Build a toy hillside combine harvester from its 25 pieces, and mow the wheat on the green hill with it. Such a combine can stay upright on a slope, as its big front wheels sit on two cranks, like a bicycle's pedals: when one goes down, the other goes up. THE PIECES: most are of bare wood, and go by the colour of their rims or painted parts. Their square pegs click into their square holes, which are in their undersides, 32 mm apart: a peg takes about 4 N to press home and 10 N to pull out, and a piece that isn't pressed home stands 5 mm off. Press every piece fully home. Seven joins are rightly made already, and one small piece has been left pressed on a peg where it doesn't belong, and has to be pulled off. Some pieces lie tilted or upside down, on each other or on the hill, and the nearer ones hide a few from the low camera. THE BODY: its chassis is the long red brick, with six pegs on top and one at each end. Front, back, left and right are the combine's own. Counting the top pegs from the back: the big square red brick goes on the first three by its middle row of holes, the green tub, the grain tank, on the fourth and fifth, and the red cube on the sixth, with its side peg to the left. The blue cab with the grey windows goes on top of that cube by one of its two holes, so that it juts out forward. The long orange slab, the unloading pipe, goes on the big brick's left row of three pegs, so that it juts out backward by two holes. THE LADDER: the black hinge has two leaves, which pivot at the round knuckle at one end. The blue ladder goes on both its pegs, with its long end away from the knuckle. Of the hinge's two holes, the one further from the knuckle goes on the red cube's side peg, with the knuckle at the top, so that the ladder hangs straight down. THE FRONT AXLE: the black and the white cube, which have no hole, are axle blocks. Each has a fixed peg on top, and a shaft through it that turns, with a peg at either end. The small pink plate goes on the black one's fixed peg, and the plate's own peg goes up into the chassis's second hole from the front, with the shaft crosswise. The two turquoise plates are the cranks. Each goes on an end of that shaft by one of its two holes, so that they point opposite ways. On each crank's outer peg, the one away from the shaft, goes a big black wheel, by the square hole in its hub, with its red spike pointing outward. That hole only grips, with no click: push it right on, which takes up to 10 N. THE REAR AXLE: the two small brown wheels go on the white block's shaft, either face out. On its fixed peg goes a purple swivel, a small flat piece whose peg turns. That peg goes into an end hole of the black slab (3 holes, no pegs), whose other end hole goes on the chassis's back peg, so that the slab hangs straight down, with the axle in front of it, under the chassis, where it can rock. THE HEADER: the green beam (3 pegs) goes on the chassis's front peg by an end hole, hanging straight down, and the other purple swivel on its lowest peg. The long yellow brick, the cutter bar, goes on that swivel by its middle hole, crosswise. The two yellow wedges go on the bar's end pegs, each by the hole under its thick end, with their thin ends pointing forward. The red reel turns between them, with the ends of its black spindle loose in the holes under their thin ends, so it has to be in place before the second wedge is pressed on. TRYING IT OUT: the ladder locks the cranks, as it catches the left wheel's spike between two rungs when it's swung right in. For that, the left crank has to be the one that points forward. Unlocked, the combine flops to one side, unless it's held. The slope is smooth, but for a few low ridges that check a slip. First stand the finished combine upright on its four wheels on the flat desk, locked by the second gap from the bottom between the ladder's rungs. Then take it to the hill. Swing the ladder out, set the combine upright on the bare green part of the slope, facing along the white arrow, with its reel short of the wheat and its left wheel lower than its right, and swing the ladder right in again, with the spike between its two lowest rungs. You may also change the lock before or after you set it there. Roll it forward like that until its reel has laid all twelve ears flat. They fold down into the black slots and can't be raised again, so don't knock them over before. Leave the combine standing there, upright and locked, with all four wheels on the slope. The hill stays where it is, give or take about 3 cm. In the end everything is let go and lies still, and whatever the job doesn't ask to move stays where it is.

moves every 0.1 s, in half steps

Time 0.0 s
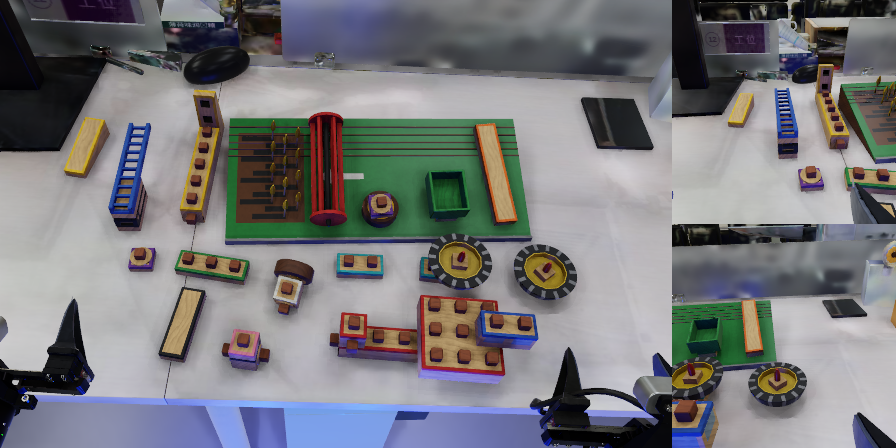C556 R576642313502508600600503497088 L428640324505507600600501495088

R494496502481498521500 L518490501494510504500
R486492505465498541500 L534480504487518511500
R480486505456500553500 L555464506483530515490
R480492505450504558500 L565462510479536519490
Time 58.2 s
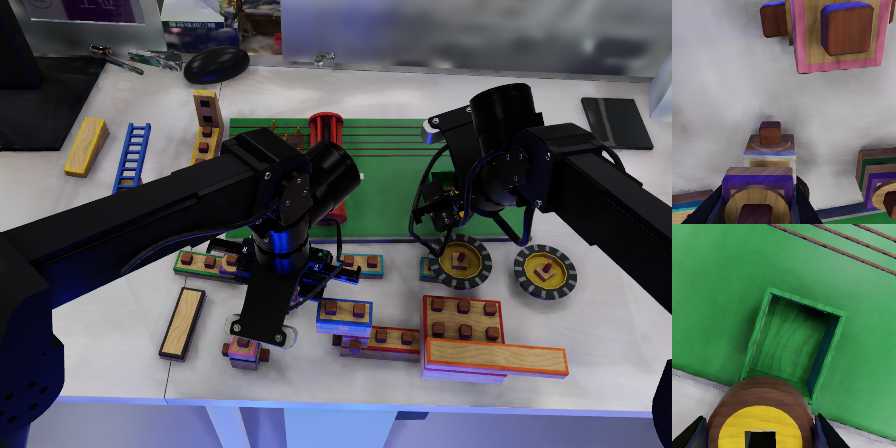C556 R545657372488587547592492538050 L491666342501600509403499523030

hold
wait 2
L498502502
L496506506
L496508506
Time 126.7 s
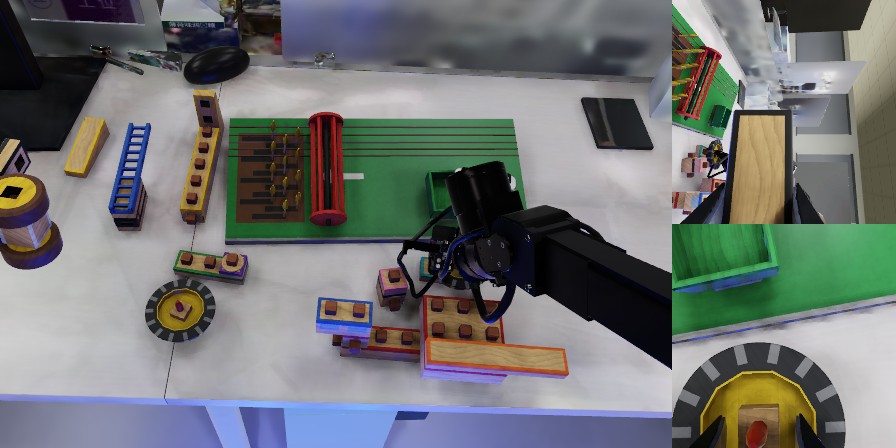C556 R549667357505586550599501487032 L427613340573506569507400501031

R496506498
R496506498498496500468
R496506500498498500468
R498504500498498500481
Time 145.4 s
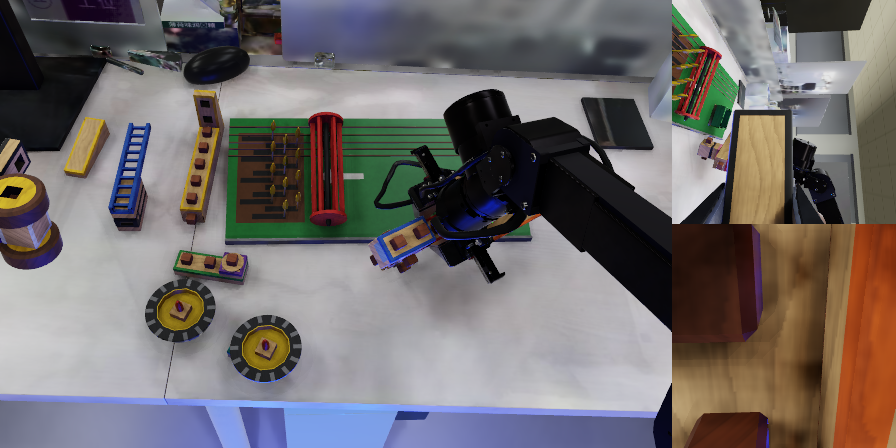C556 R535655358476591533551540424031 L427613340573506569507400501031

R497456544569444511490
R495454538571444505490
R492450535572444503490
R488446531574444499490 L512500505507504508490
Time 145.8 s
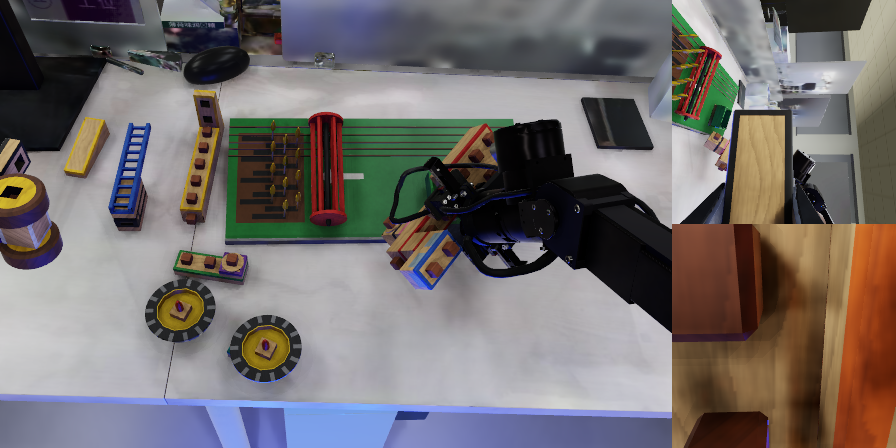C556 R537652362461576552569562462031 L427613341573506568508400501031

R484444529576444495490 L523498510515508515490
R480446525576444491490 L535498516524510524490
R477446522576444491490 L541500519530510530490
R473448520575444489490 L554502522541514537490
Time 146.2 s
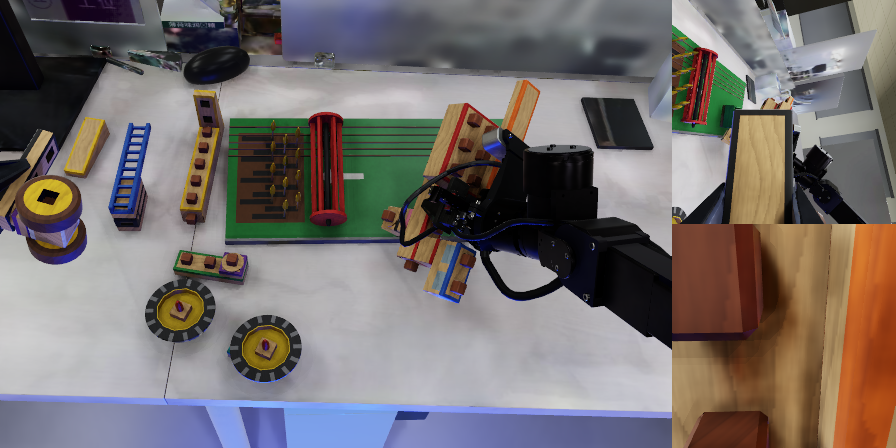C556 R536650364447558562578562508031 L435612343577507563522404484031

R471448518577442487490 L562502524547516543490
R469452518577444485490 L572500521553520548490
R467462512577444483490 L575500519556520550490
R470466504577446481490 L579504515557522548490
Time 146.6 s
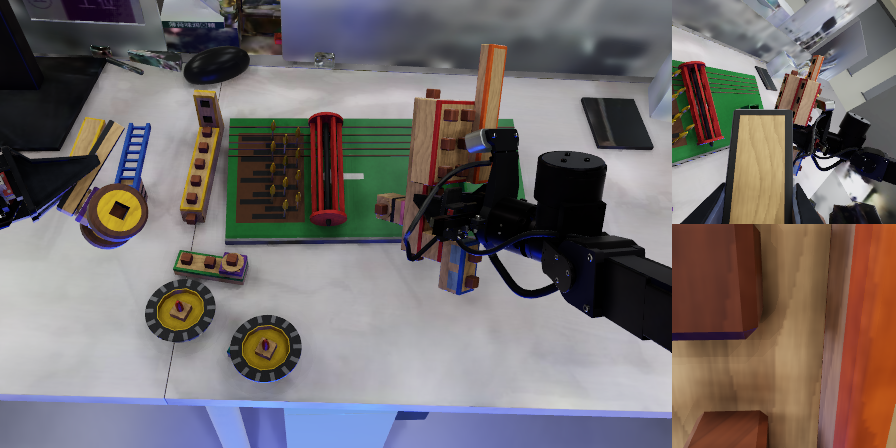C556 R533647366433541562574541553031 L450612347583511554543425450031

R472466500579448483490 L581506510559522548490
R474466494581450482490 L582506504561524546490
R477468488581452482490 L582506500561526544490
R481468481581454482490 L582506494563526542490
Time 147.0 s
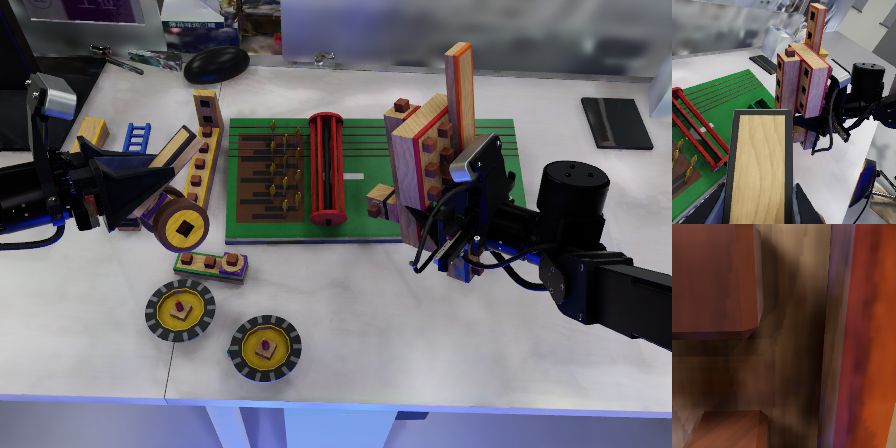C556 R530647365421527555558505581031 L467614347588516544547462420031

R482470477583456482490 L584506490563526542490
R486476471583456484490 L583504484565528540490
R488480467583458484490 L583506480565530538490
R489484463583460484490 L580508474565532536490
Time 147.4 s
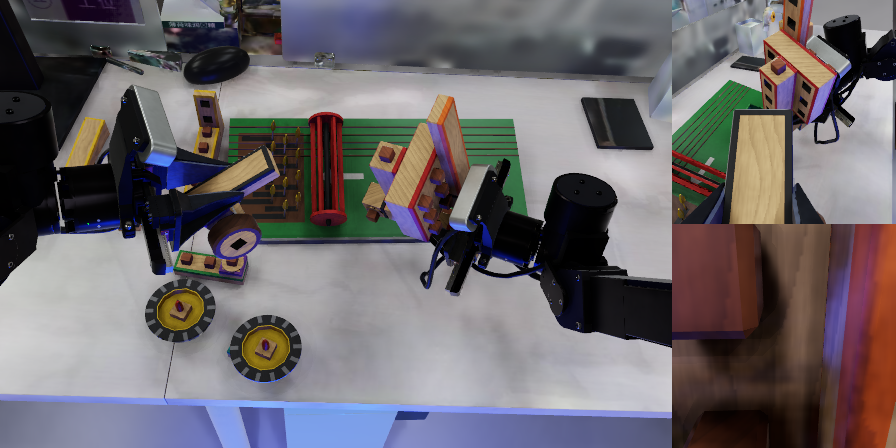C556 R529646362412514545537462584031 L483615343591523534533508406031

R491486461583462484490 L580508470564532534490
R493488460573468487490 L580506464566532532490
R495492460565472489490 L578506463566532530490
R496492472542480495490 L572508463562532526490
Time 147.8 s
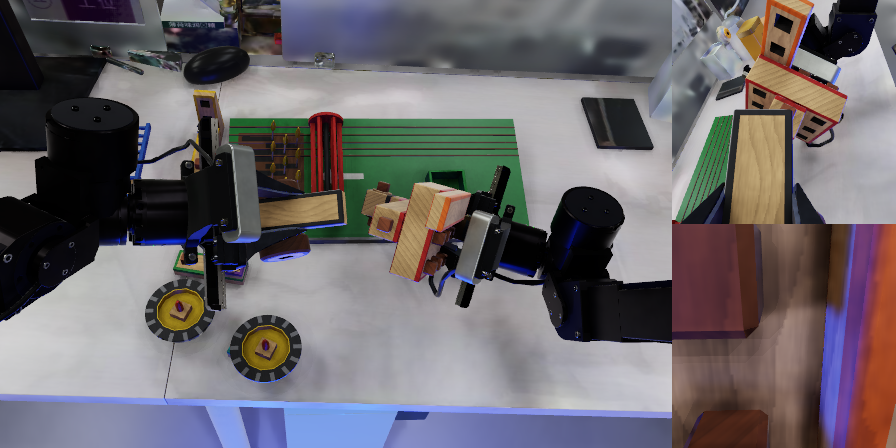C556 R529646357406506535521430568031 L499617335593529523506549413031

R497490482522486498490 L566510465558532522490
R497490488510492499490 L556512472551528519490
R497490490508494501490 L549510477545524515490
R497490490506494502490 L536516496531514510490
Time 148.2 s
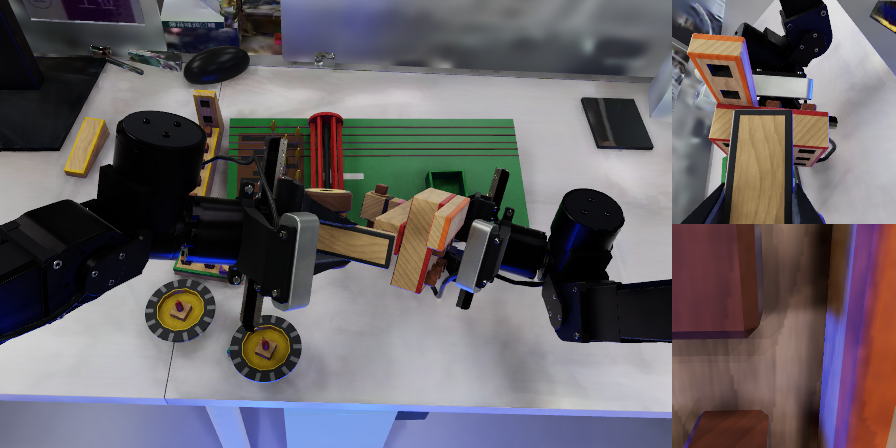C556 R529646356406505533519426565031 L509620330593534516485572432031

R497490490506494502490 L527520510518508505490
R497494490504494502490 L513512515510502501490
R498496494 L505500510508502499490
L502492506506502498490
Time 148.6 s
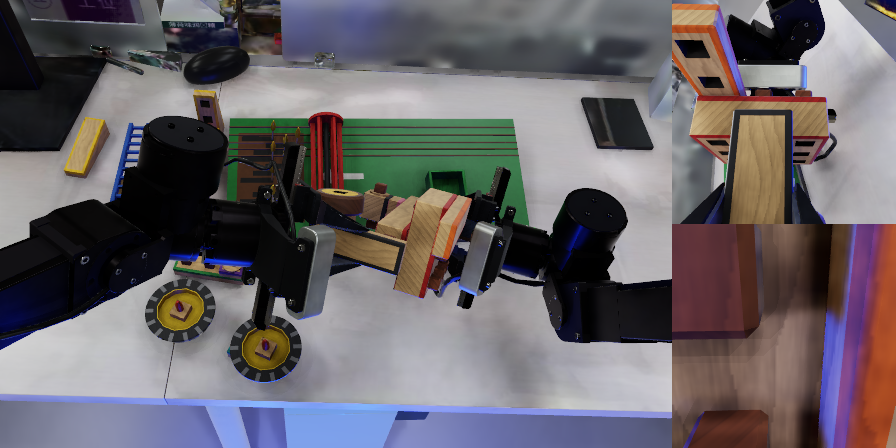C556 R528645355405503531518424563031 L512623332592535515482574436031

L502494504
L502494502
L502492502
L502492502
